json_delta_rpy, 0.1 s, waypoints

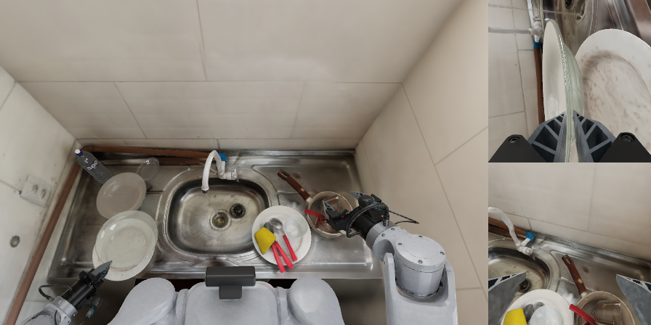R 256 -292 411, 77 24 -59, 30 -96 0, 82. L 145 433 116, 81 -42 -41, -37 17 -91, 6. Camera 8 -23 1082, 48 -2 -88, -2 -100 1

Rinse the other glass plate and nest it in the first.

{"left": {"position": {"x": 78.9, "y": -84.9, "z": 17.2}, "rotation": {"roll": 4.2, "pitch": 5.8, "yaw": -17.4}, "grip": 0.00}}
